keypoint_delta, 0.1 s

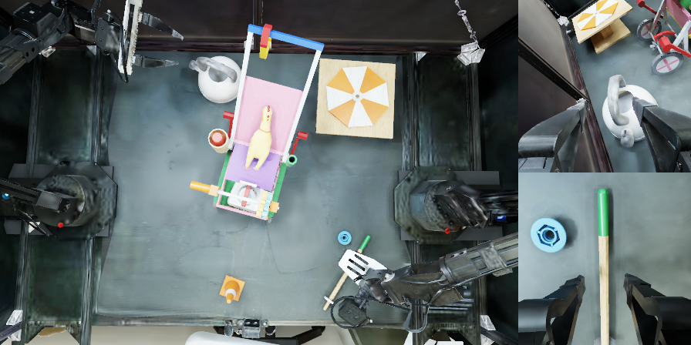R 261 812 -168, -2 100 -4, 82 -1 -57, 36. L -171 667 324, 93 34 -16, -30 43 -85, 44. Camera 855, 2 100 8, 100 -2 0

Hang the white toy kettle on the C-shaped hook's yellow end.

R500500500504500497496500503 L493556511512476505493519513
